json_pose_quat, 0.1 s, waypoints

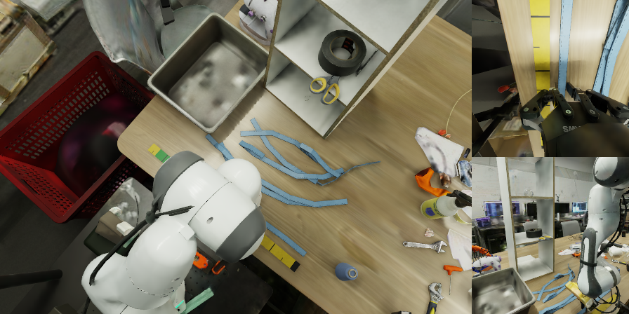R 364 -33 13, 0 -1 -100, 100 0 0, 24. Camera 224 -94 1320, 19 15 -97, 64 -77 1
{"arm": {"position": [0.364, -0.033, 0.013], "rotation": [0.003, 0.707, 0.707, -0.003], "gripper": 0.024}}

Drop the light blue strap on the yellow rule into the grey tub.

{"arm": {"position": [0.363, -0.033, 0.014], "rotation": [0.000, 0.704, 0.710, -0.003], "gripper": 0.000}}
